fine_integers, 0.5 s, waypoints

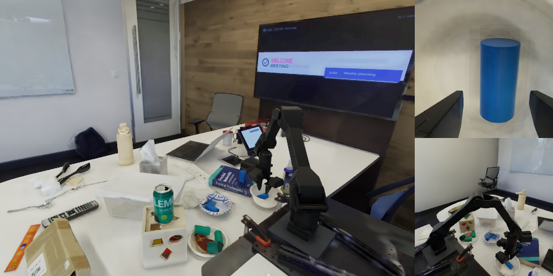R 295 -273 63, -6 -2 -100, 99 -16 -6, 41. Camera -179 566 636, 68 -65 -33, -68 -73 4
29522,-27258,6275,-23699,-20201,973,4069

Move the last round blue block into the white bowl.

29533,-27283,9273,-23635,-20269,944,4124
